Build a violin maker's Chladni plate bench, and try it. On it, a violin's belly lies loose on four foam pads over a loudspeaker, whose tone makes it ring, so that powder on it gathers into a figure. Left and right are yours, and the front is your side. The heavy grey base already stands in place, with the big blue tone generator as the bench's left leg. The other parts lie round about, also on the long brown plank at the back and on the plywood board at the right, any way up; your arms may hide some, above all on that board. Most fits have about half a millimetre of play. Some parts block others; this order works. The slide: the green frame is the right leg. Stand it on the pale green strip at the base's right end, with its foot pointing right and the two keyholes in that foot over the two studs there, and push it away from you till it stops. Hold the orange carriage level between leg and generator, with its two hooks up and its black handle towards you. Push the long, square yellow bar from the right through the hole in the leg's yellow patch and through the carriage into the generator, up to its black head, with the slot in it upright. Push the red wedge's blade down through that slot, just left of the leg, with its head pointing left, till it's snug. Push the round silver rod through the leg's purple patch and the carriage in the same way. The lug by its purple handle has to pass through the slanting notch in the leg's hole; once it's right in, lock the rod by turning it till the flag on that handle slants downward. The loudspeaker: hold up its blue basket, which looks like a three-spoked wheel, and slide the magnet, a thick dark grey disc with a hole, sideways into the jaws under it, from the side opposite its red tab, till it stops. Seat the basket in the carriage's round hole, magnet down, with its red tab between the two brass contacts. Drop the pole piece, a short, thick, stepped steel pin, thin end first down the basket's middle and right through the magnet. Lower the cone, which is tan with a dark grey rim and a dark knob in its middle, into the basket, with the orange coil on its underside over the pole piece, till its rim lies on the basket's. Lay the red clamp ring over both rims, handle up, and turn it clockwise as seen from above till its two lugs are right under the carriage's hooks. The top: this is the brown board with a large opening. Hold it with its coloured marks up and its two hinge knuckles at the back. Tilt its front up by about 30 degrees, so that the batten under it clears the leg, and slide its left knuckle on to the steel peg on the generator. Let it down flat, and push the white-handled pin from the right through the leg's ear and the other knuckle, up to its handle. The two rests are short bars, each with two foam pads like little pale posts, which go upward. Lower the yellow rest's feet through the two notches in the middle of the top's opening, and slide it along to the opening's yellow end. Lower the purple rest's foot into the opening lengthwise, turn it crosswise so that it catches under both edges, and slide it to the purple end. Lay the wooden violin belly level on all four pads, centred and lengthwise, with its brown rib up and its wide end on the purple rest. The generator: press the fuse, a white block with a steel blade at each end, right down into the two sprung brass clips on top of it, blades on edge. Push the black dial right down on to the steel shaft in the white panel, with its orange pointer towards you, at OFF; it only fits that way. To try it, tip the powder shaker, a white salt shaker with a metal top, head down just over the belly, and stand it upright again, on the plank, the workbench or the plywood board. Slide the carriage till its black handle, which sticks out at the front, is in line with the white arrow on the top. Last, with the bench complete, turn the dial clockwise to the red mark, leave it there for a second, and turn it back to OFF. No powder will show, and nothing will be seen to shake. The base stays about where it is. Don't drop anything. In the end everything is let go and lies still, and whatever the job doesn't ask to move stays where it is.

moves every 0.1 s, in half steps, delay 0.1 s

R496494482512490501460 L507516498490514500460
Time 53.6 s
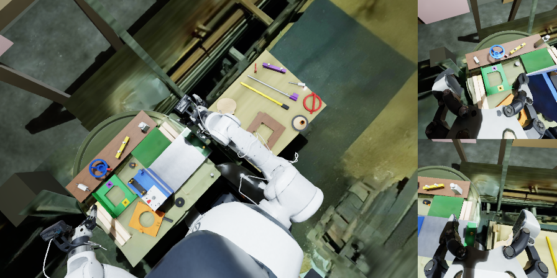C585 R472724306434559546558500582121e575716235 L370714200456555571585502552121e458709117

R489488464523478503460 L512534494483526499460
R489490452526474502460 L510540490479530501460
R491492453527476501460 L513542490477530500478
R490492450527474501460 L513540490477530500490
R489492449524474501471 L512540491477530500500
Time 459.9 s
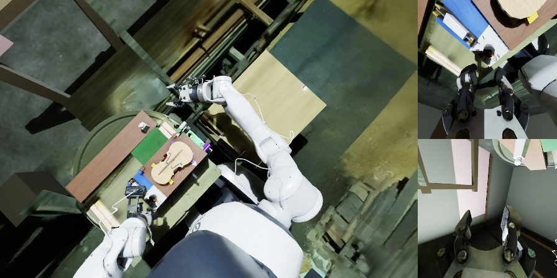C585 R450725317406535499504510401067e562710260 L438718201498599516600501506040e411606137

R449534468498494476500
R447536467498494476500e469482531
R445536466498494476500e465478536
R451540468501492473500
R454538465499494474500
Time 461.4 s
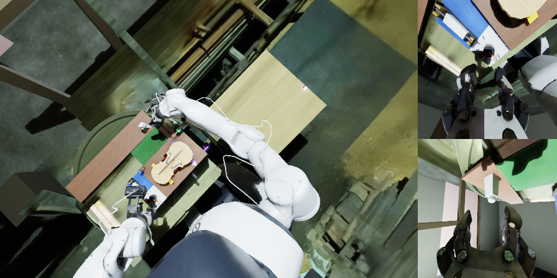C585 R425749296436576489518501402067e536703267 L438718201498599516600501506040e411606137

R492508491501500496500
R493510490499498494500
R493508490
R493506492500500497500
R495504496
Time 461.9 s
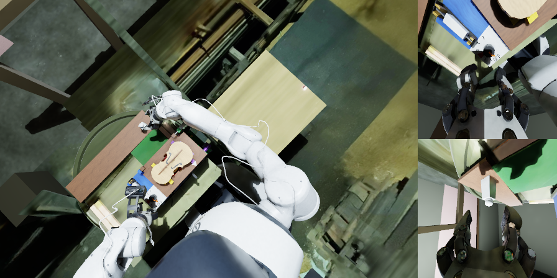C585 R423751295438578488519500402067e533702266 L438718201498599516600501506040e411606137

R497500498
hold
hold
R483522492
R470540490501502498500
R477532487
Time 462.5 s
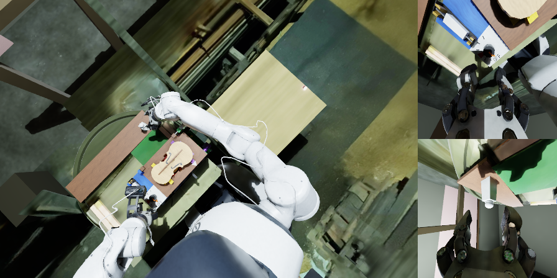C585 R420756294439579489518500402067e530702266 L438718201498599516600501506040e411606137

R479526491
R478526496500502500500
R480526493
R484520495
R488516496
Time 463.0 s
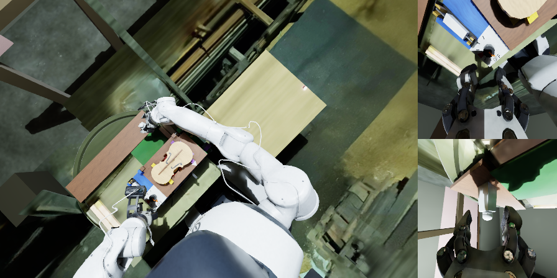C585 R416761292439579490517500401067e525700264 L438718201498599516600501506040e411606137

R488512496
R490512497
R491508498
R492508497
R490508497
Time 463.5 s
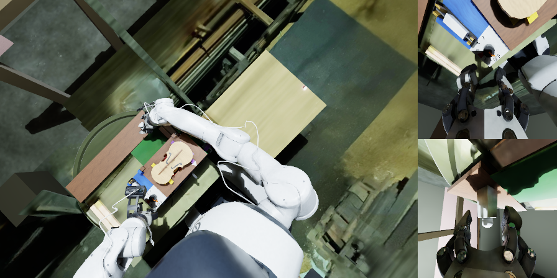C585 R414765292439579490517500401067e521698264 L438718201498599516600501506040e411606137

R491508498
R496504499500500500460
R498502499500500500460
R497500498500500500460
R498500499500500500460
